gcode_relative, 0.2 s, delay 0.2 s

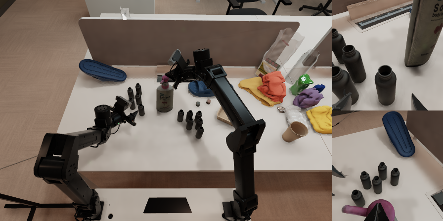R 512 3 277, 36 82 -44, 92 -40 0, 0. L 439 175 108, 75 -56 -35, -60 -80 0, 54. Camera -85 21 863, 57 -2 -82, 0 -100 2

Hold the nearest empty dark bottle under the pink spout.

T2 G91 G1 X12.4 Y-11.3 Z-21.1 A-0.7 B-0.8 C-0.1 S53.9
